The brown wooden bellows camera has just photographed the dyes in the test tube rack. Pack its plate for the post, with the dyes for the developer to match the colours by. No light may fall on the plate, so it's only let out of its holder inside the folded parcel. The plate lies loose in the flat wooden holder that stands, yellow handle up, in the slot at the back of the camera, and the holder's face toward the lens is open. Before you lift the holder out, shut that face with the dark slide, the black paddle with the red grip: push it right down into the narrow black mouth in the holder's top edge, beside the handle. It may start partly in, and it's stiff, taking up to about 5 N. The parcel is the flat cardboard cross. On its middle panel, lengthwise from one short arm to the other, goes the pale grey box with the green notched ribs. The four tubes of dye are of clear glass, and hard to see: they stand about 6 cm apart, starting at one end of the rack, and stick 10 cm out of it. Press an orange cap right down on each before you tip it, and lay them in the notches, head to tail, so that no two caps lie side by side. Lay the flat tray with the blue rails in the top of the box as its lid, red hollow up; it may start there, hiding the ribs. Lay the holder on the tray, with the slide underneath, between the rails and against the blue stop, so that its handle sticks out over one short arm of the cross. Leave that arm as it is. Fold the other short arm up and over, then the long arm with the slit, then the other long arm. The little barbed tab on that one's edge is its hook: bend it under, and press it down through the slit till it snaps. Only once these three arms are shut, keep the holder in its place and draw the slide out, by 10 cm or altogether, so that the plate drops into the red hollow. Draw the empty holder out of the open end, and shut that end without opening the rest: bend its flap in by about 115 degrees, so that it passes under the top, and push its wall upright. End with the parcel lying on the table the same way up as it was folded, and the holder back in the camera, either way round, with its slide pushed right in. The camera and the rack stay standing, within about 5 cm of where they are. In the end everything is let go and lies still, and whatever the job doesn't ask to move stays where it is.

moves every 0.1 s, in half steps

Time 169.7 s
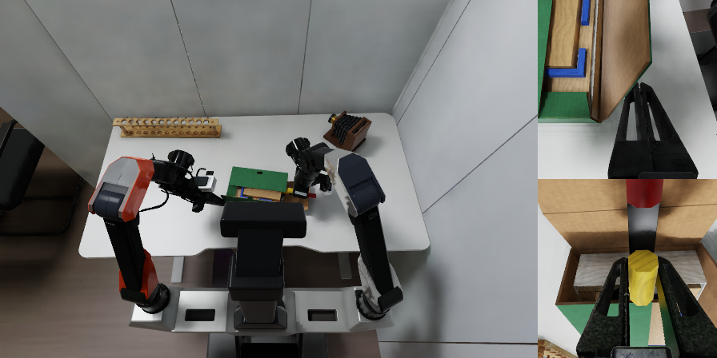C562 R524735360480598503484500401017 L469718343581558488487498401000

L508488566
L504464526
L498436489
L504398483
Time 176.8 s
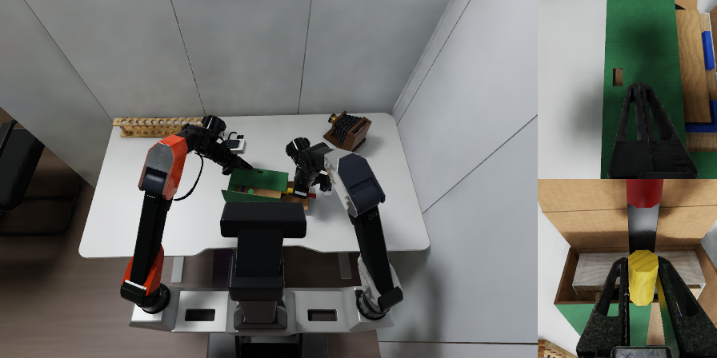C562 R524735360480598503484500401017 L489720375581558488485499401000

L503516508
L503514508
L501516509
L500514504
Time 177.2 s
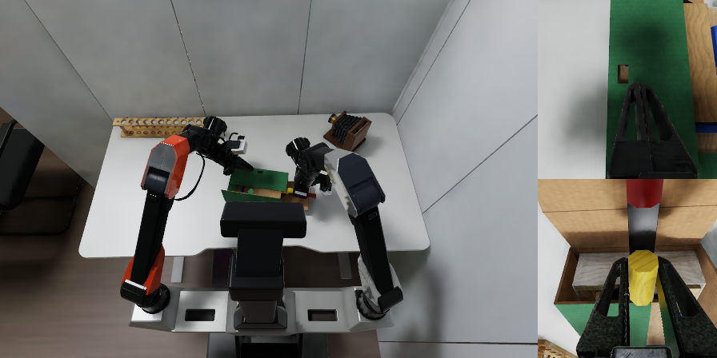C562 R524735360480598503484500401017 L489723376581558488485499401000

L499508503
hold
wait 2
L499462487
L496422472499500503500
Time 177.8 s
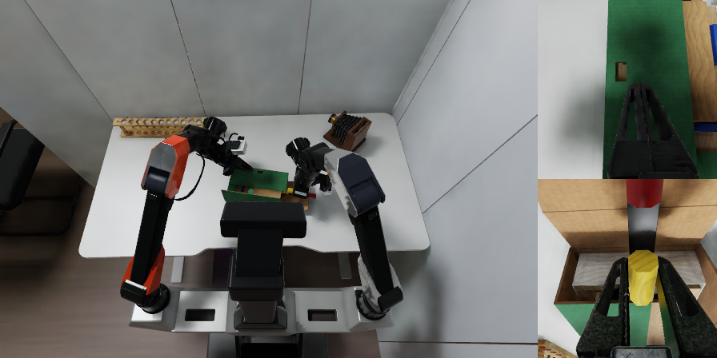C562 R524735360480598503484500401017 L488722374580558486485497401000

L494394438504500510500
L493384414509502518500
L493390387508504521500
L491396380510504520500
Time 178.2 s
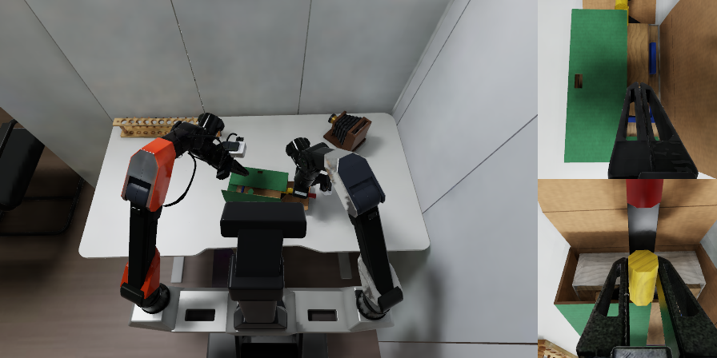C562 R524735360480598503484500401017 L486704359572568488486497401000

L485426368509502514500
L484450359506502506500
L485502396
L492538442504504500500
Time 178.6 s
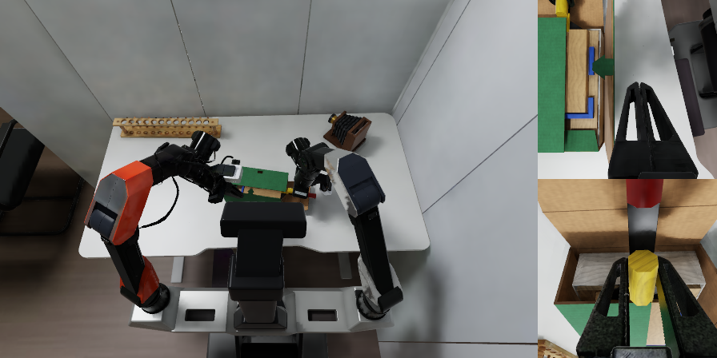C562 R524735360480598503484500401017 L484699338569571489484500401000

L495556484
L498554501
L501532506
L499514503
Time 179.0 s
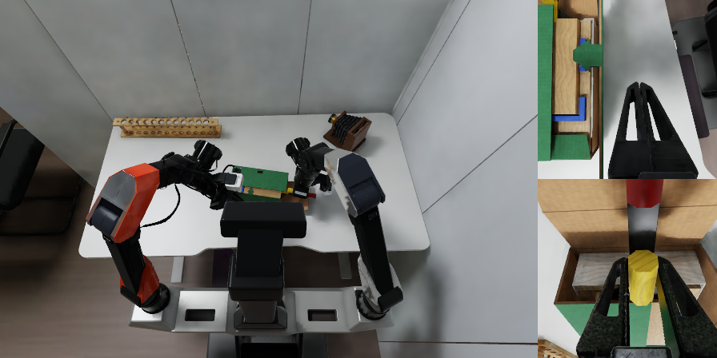C562 R524735360480598503484500401017 L484707337569571488484499401000

L498504501
hold
hold
L499496517
L500490533
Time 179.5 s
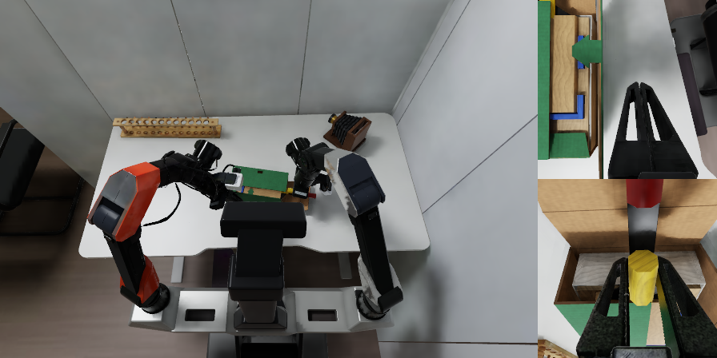C562 R524735360480598503484500401017 L483707338568572488484499401000

L504490552
L507494560
L509498567
L510502569
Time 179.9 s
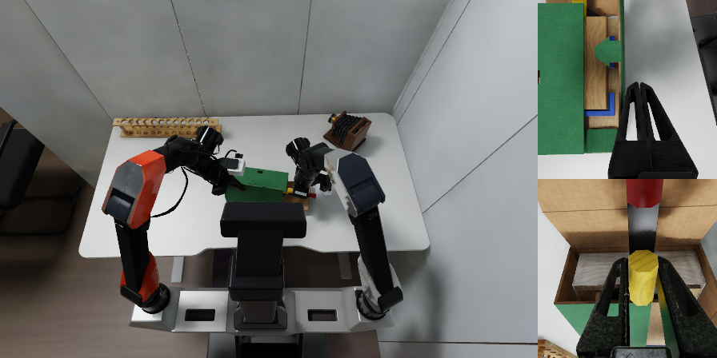C562 R524735360480598503484500401017 L484705349568572488484499401000

L512510568
L511516566
L510524565
L509530563
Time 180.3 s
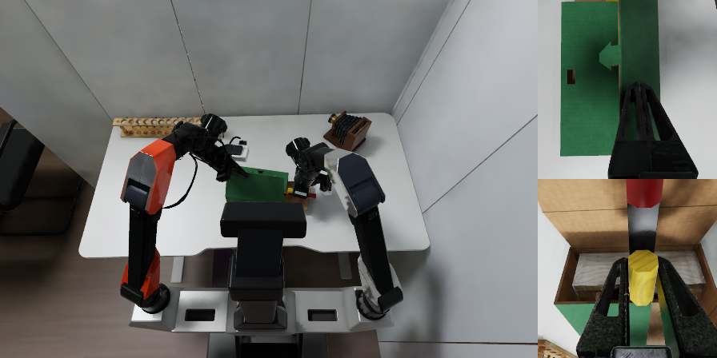C562 R524735360480598503484500401017 L486707360568572488484499401000

L508540558
L507546557
L505534535
L503536527
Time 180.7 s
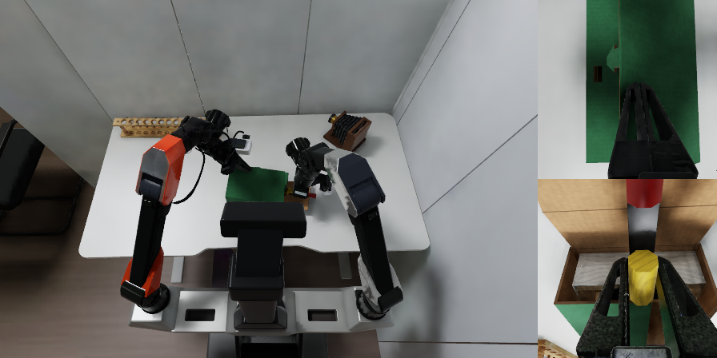C562 R524735360480598503484500401017 L488712368568572488484499401000

L502536525
L503536527
L502528518
L501524513
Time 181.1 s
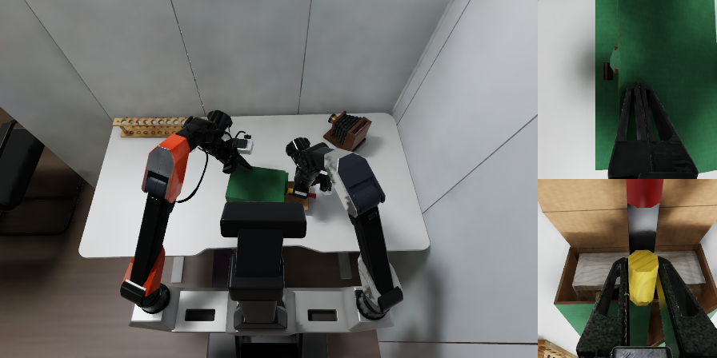C562 R524735360480598503484500401017 L488717372569572488484499401000

L500522512
L500522512
L501522509
L501522509
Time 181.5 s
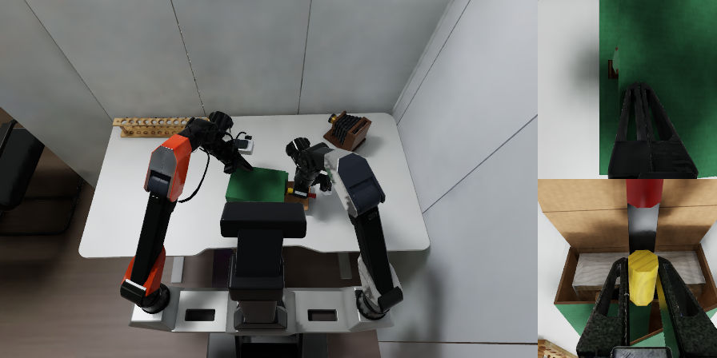C562 R524735360480598503484500401017 L489720374569572488484499401000

L501520509
L499520510
L500516507
L499512506
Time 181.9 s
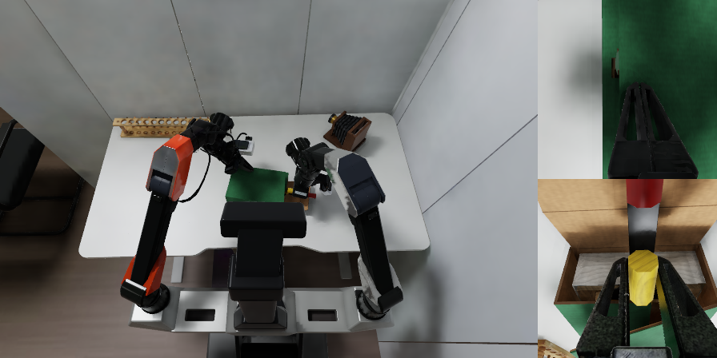C562 R524735360480598503484500401017 L489722374569572488484499401000

L498508504
L499506503
L498504501
L498504504
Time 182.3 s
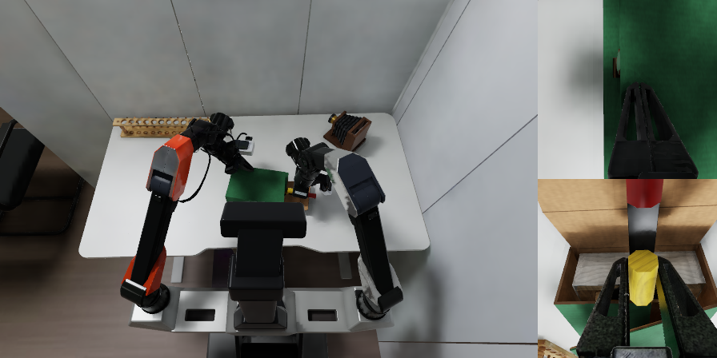C562 R524735360480598503484500401017 L489722375569572488484499401000

hold
L498504501
hold
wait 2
L500514504
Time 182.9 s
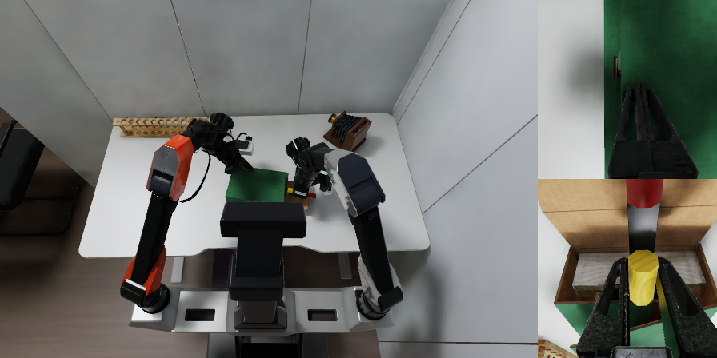C562 R524735360480598503484500401017 L489723375569572488484499401000

L500524507
L500522507
L500520504
L499518503
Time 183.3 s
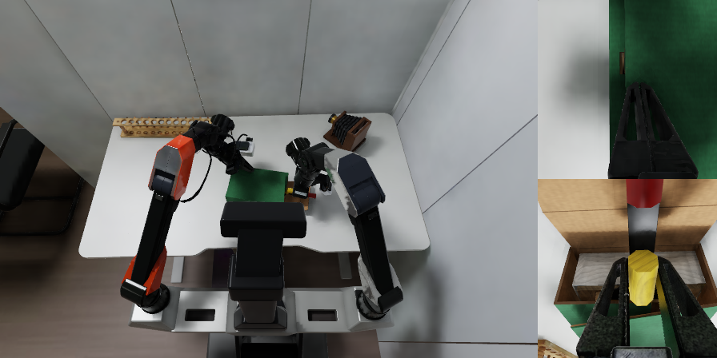C562 R524735360480598503484500401017 L489726377569572489484499401000

L501518502
L500518500
L500518500
L500522500
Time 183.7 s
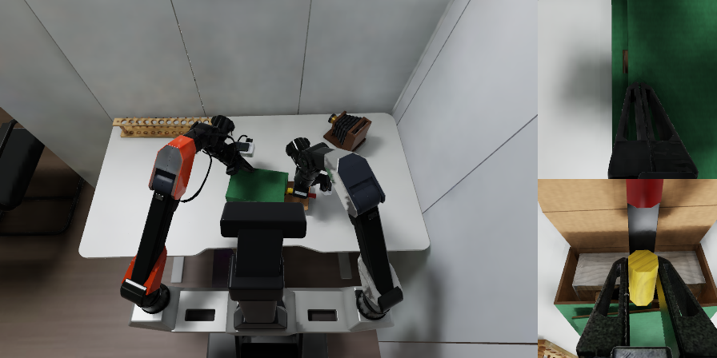C562 R524735360480598503484500401017 L489728377569571489484500401000

L499524498
L500520496
L500514496
L500514496
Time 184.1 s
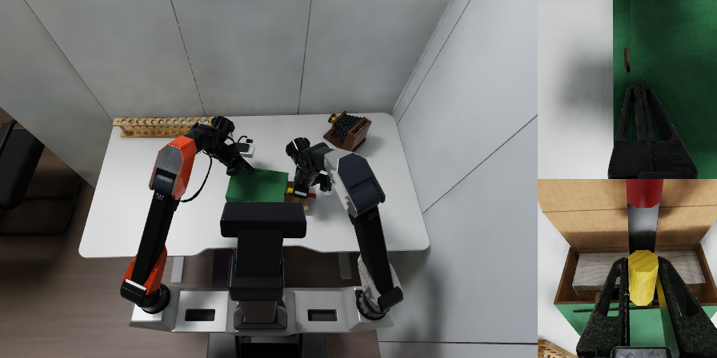C562 R524735360480598503484500401017 L489729377570571489484501401000

L500514496
L500514496
L500512496
L500512496
L500514496
R500500500500500500522 L502484496499500503514
R500500500500500500522 L507454496499500503506
R500500500500500500517 L508456495
L534458486503502498504
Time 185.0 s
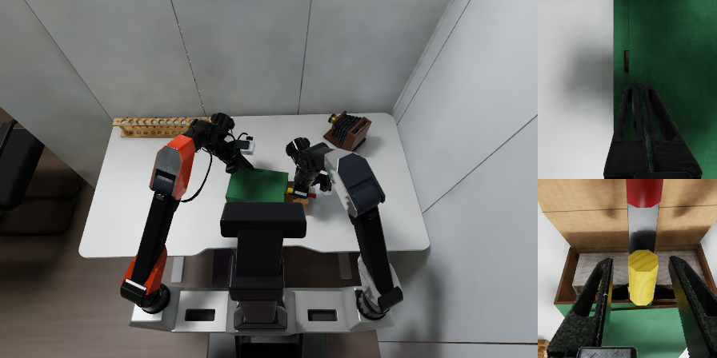C562 R524735360480598503484500401037 L489725377568573489486499401004

L553458471502502499508
L569450464503504498505
R521504496502500511500 L574462460502504496513
R541508493504500521500 L576478459502504496512
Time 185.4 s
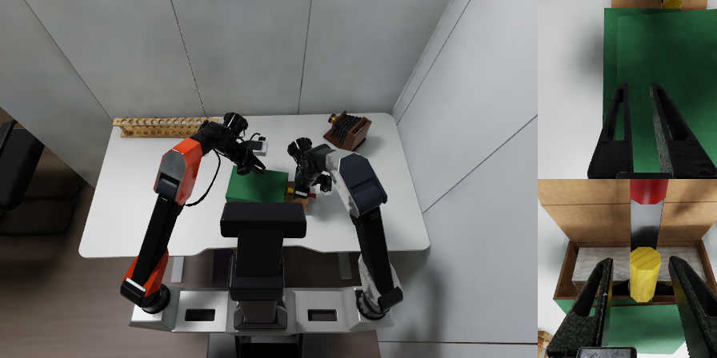C562 R525735360474596505486501401037 L500720372568573490486499401018

R562510489502504522500 L574490456501504497507
R543508494500504512500 L548492467
R541508493501504513500 L546502469501504497512
R540508492504500521500 L552510470501502497512
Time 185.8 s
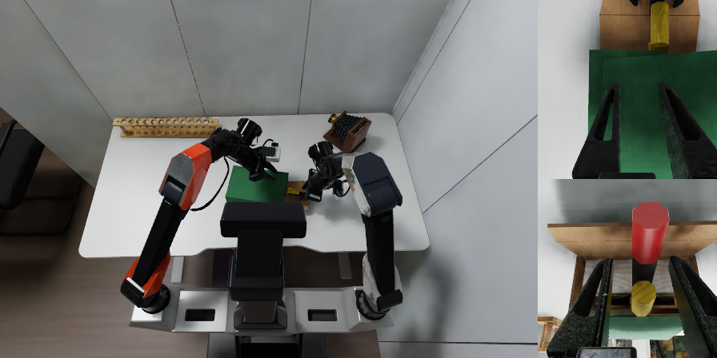C562 R533736359461592507486501401037 L510721367568572490486499401029

R553510490502504518500 L557512462501504497506
R542508492501504513500 L549508465
R524504497501502506500 L536510475501504497507
R511502498 L528512480501502497507
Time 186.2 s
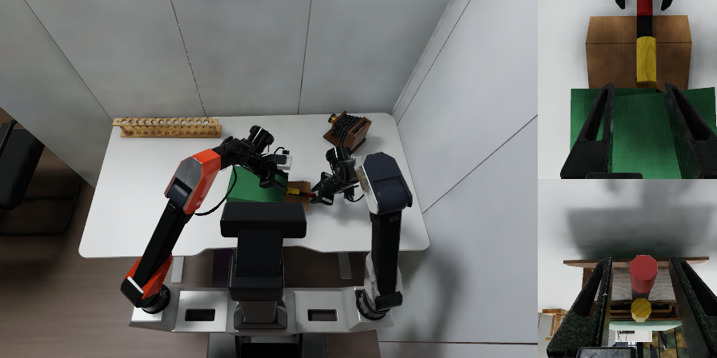C562 R539738357454588508484500401037 L518723363569572490485501401037

L523512483
L520512483
L519506486
L515506486
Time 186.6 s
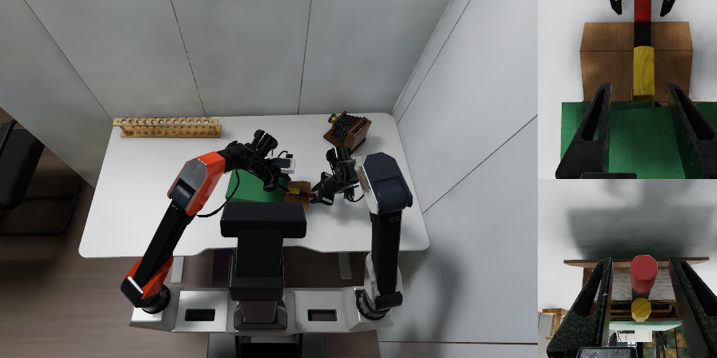C562 R539737357454588508484501401037 L521726361569572490485501401039

L515506486
L515506486
L514504489
L510500489
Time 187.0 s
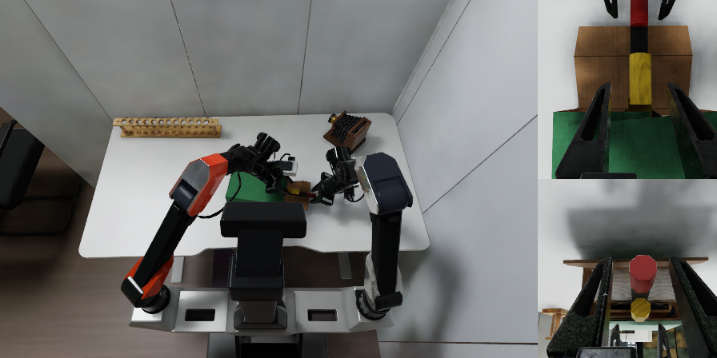C562 R539737357454588508484501401037 L522728360569572490485500401039

L506498491
L506494494
L506492494
L506494494
L506494494
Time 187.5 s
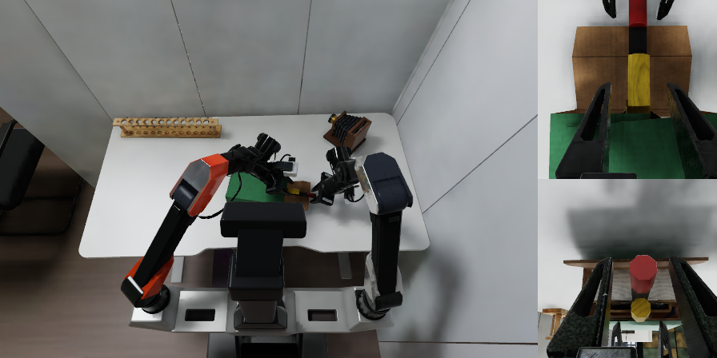C562 R540737357454588508484501401037 L523728360569572490485500401039

L504494495
L502494496
L501496497
hold
R500500500500500500495 L509508499
R500500500500500500495 L514516500499500498500
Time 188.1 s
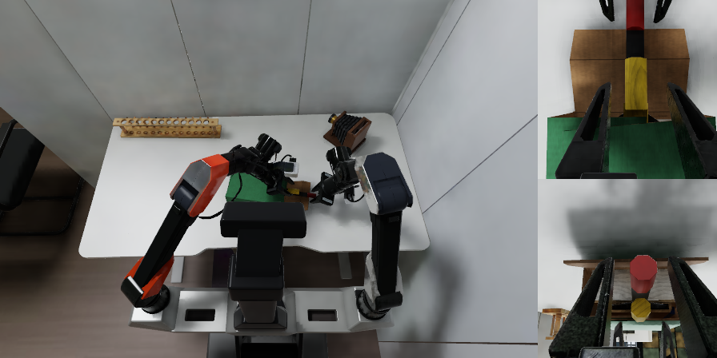C562 R540737357454588508484501401036 L523728359569572489485500401039

L515518498
L508516497
L507514500500502500495
L508512502499500498495
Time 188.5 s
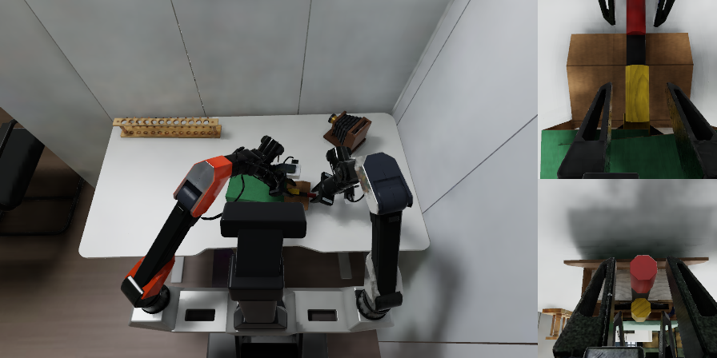C562 R540737357454588508484501401033 L525731359569571489485500401036

L512514500
L511516498
L511514498
L507510500
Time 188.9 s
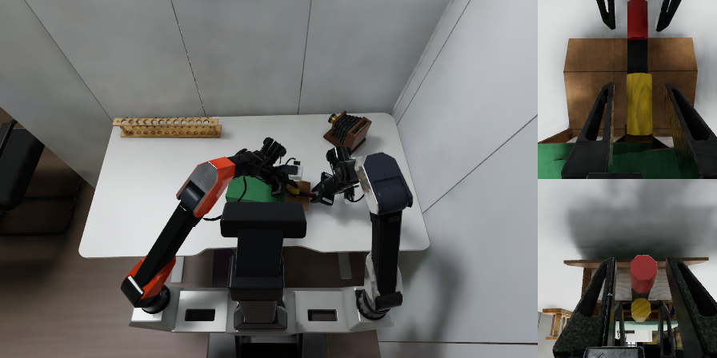C562 R540737357454588508484501401033 L527733359570571488485499401035

L503506501
hold
hold
hold
R499500498500500500467 L500502500500500500465
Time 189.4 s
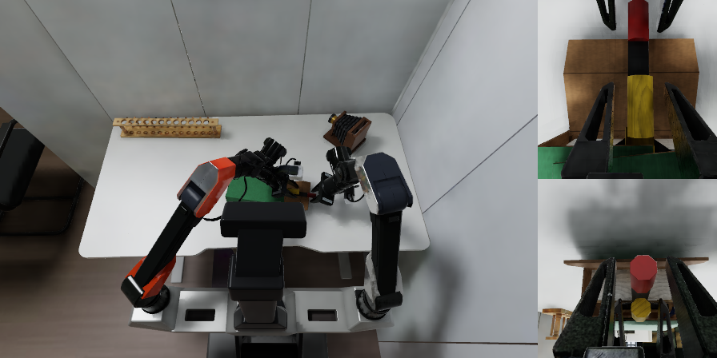C562 R540737357454588508484501401026 L527733359570571488484499401028

R499500498500500500467 L500502500500500500465
R500500500498500501481 L500502500500500500479
R500500500498500501485 L500500500500500500484
R499500498500500500485 L500500500500500500484
R499500498500500500485 L500500500500500500484
R527500495 L500500500
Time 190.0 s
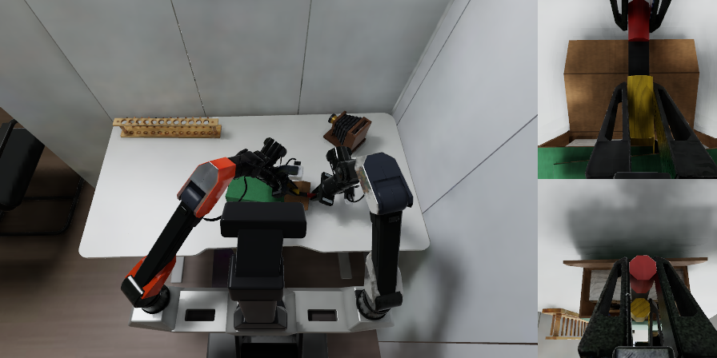C562 R540737357453588508485501401016 L528733359570571488484499401016

R556500491 L498498501
R578500489
R581502487 L497500502
R551502491496506498490 L497500502
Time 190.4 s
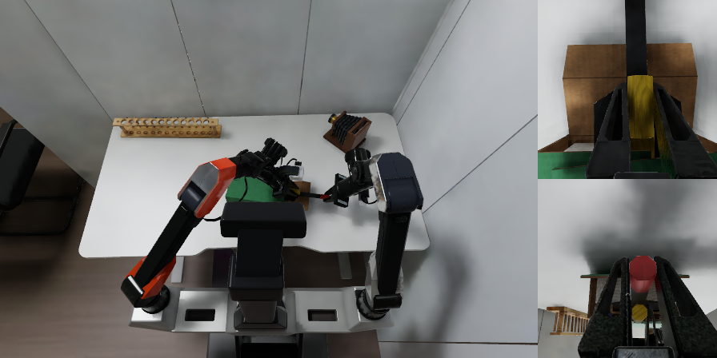C562 R552737355452588508486501401016 L528733359570570488484500401016

R544502491496506498490 L497500502
R547502492 L497500502
R552502493 L497500502
R535502495
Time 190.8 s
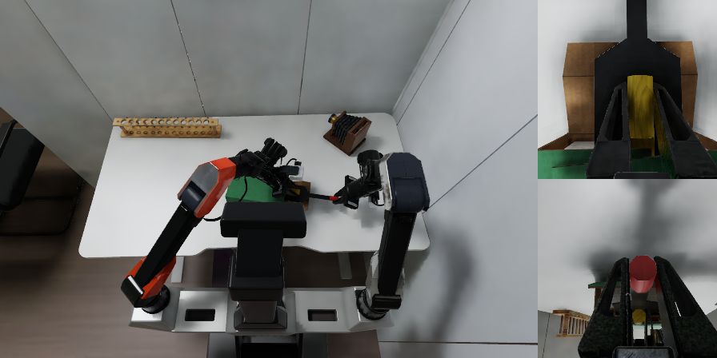C562 R559737354453588508485500401016 L528733359570570488484499401016

R528502496
R528502496
R528502496
R524502497
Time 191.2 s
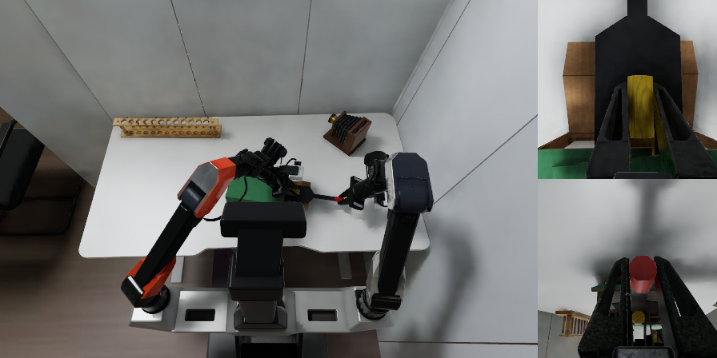C562 R563737353453588508484501401016 L528733359570570488484499401016

R522502498
R521502499
R519502497
R518502498
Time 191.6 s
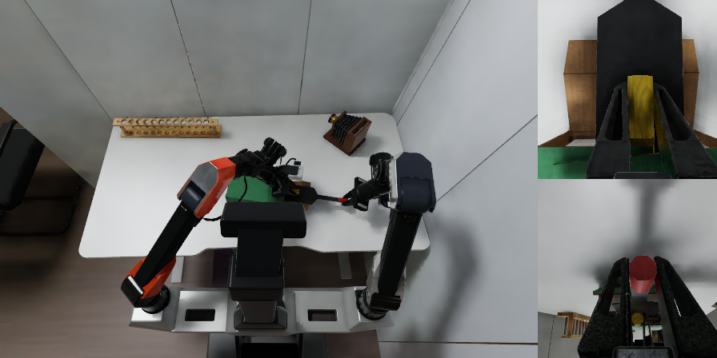C562 R567737352453588508484500401016 L527733359570571488484499401016

R512502500
R506502501
hold
hold
R480498506
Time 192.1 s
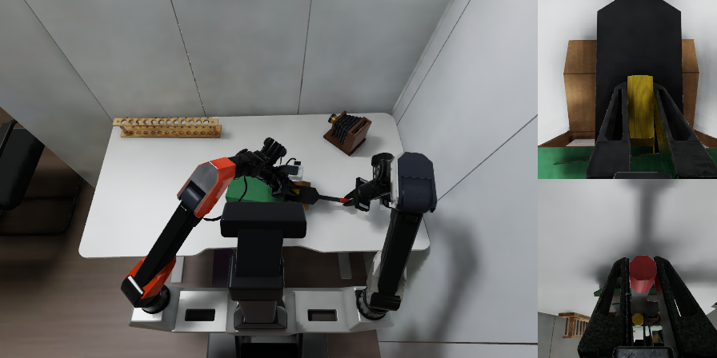C562 R567737352453588508483499401016 L527733359570571488484499401016

R456496509
R438496511
R432496512503496501490
R428496512504496502490
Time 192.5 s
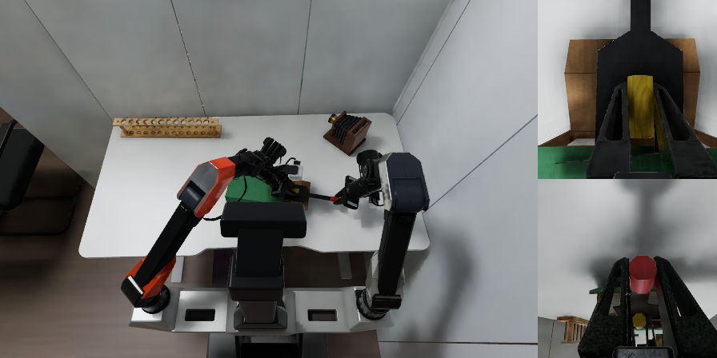C562 R558738354455589507482499402016 L527733359570571489485499401016

R429496511504496502490
R452496506504496502490
R457496506504496502490
R455496507
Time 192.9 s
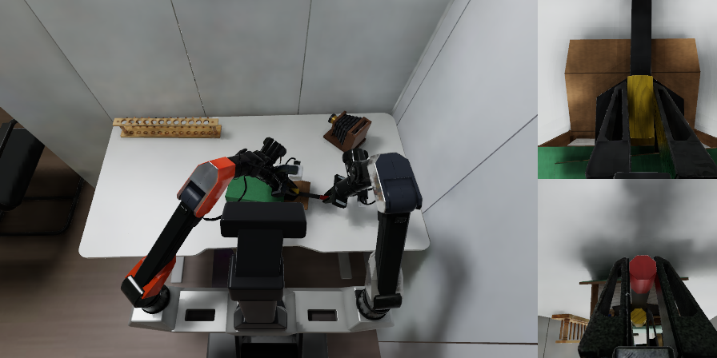C562 R549738355455589507482499402016 L527733359570571489485499401016

R453496508
R467496507
R471496506
R471496506
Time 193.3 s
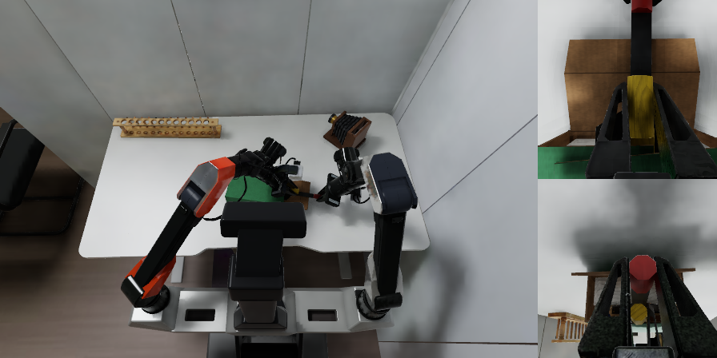C562 R544737356455589508482499402016 L527733359570571489485499401016

R470496505
R474496504
R474496504
R475496506
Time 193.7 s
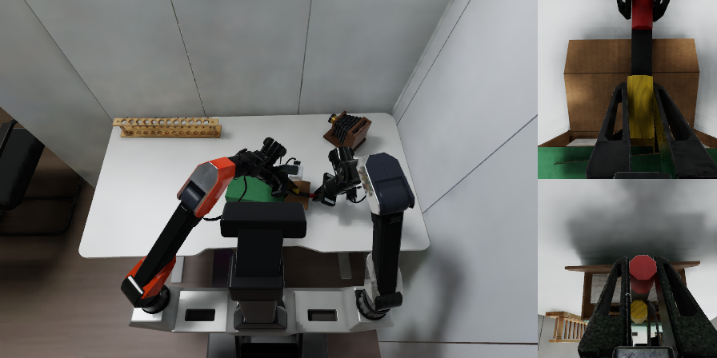C562 R541737357455589508483499402016 L527733359570571489485499401016

R474496507
R479496504
R486496504
R489496502
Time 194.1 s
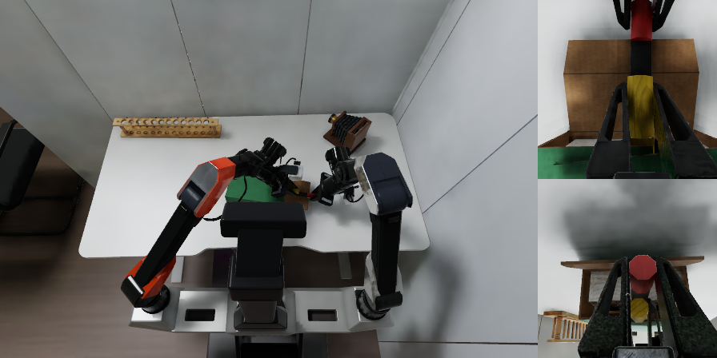C562 R539737357455589507483500401016 L527733359570571489485499401016

R490496504
R490496504
R490496504
R490496504
R492498503
R492498503
R492498503
R496498500501498502523 L500500500500500500522
R500500500500500500523 L500500500500500500522
R502502499499500498518 L473476505503500501517
R507504496 L440452514
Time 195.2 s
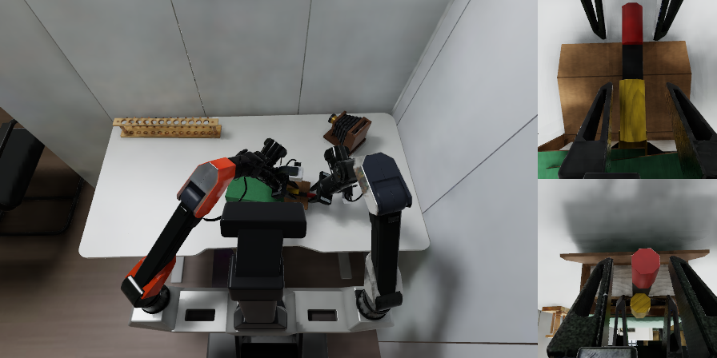C562 R538737358453588508484501401037 L526732358569571487483499402037

R479498501496502482500 L401444508
R452494506493500467500 L379446498
R426486511494494461500 L377460488
R426486511493496459500 L390466486
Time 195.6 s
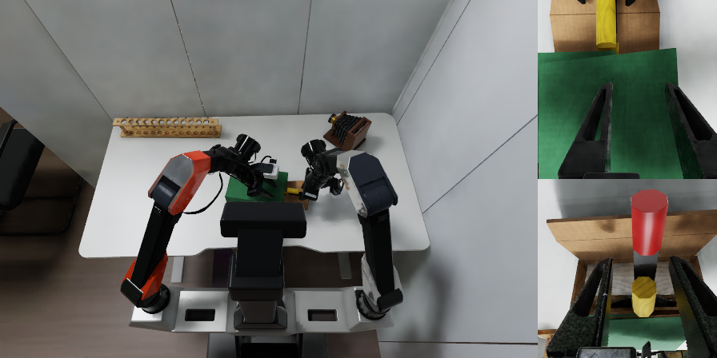C562 R529735359474597505482500402038 L506725355569571487483499402037

R454494505495496477500 L434476497
R482500502499496494500 L470486505
R512504497 L492494505
R515504498 L493500504
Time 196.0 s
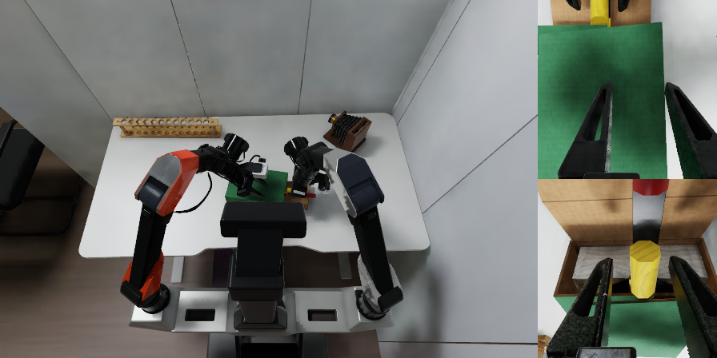C562 R523734360479598504485501401038 L500722355570571488484499401037

R513504499 L494500506
R513504499 L494500506
R510502496 L495502503
R506502499 L495502503
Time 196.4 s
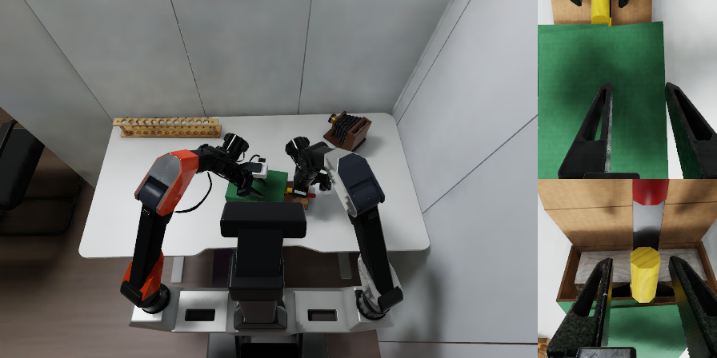C562 R524734360480598504484500401038 L500722355570571489484500401037

hold
hold
hold
hold
R500500500500500500462
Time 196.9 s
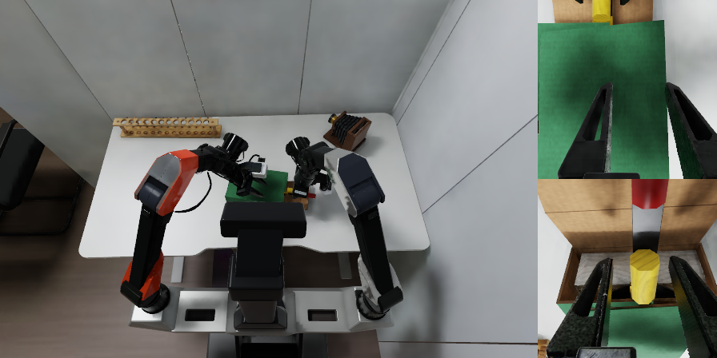C562 R524734360480598503484500401031 L500722355570571489484500401037

R500500500500500500462
R500500500500500500477
R500500500500500500484
R500500500500500500484
R500500500500500500484
R530498495
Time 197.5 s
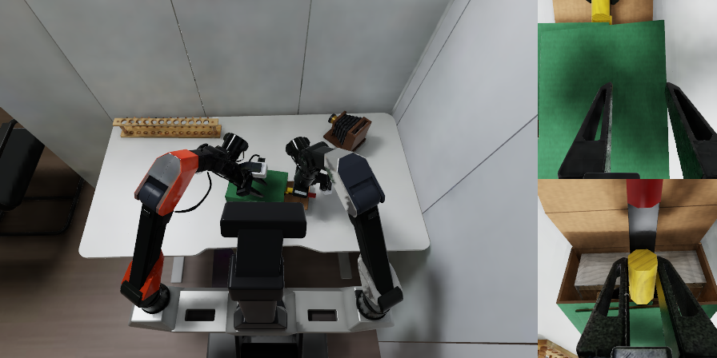C562 R524734360480598503484500401017 L500722355570571489484500401037

R562496489
R595496483
R607496482
R610496483
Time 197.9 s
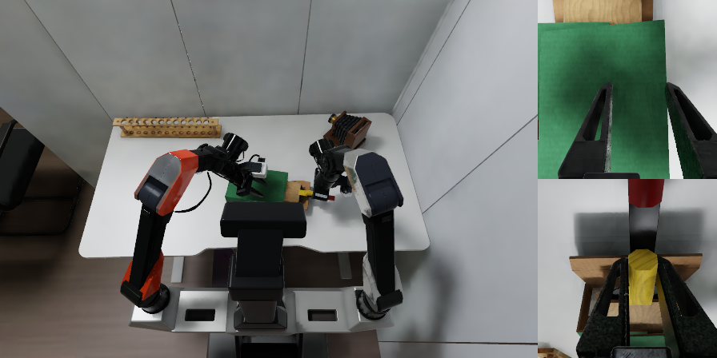C562 R543734357481598503485500401017 L500722355570571489484500401037

R610496483
R604484485
R601472484
R570428499508496505490
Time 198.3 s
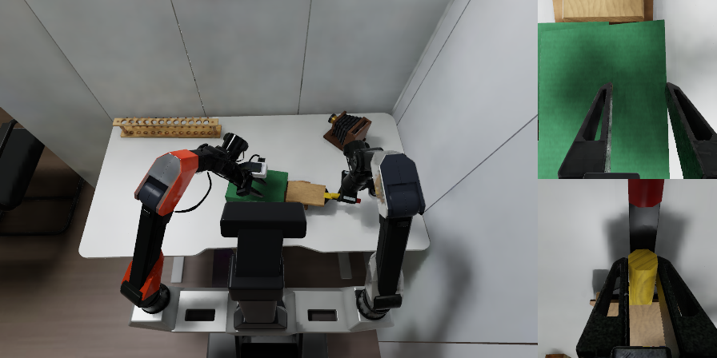C562 R563731353481598502486499401017 L500722355570571489484500401037

R543388513514490508490
R519364533524482511490
R512360545529476512490
R510362546531474509490
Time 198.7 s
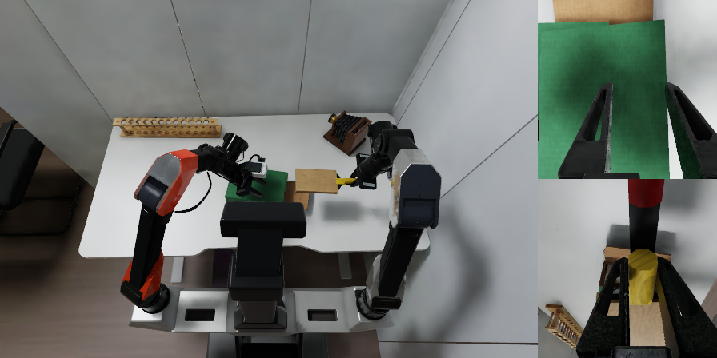C562 R568706358474596511502512401017 L500722355570571489484500401037

R512362545533476508490
R510362546538472507490
R512366549540470503490
R515386557548464501490
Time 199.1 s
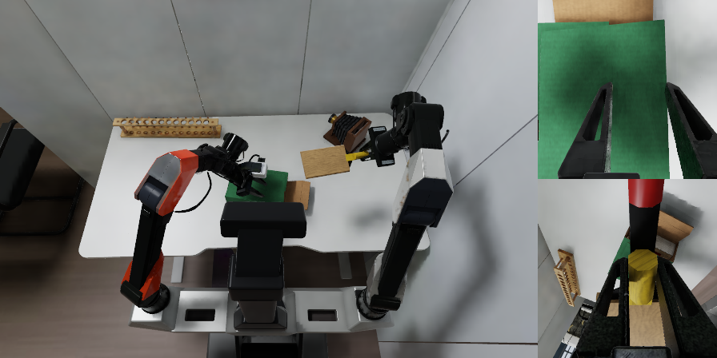C562 R570680366466590528523537410017 L500722355570571489484500401037

R517404565554458499490
R519430564555458494490
R520452565557460493490
R517470560556458491490
